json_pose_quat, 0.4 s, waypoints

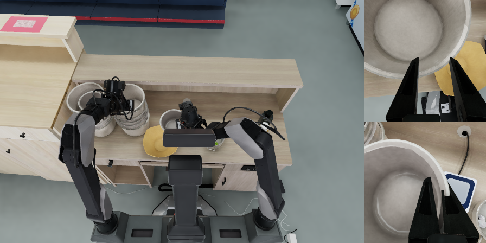R 404 0 261, 76 29 -58, 30 -95 -8, 8. L 442 256 315, 58 -15 -80, -12 -99 9, 31. Camera -154 16 1130, 52 -1 -85, -2 -100 0
{"right": {"position": [0.404, 0.000, 0.261], "rotation": [0.107, -0.880, -0.117, -0.448], "gripper": 0.008}, "left": {"position": [0.442, 0.256, 0.315], "rotation": [0.063, 0.949, -0.043, 0.307], "gripper": 0.031}}

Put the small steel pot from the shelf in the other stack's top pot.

{"right": {"rotation": [0.107, -0.880, -0.117, -0.447], "gripper": 0.000}, "left": {"position": [0.404, 0.110, 0.313], "rotation": [0.113, 0.925, -0.210, 0.295], "gripper": 0.037}}
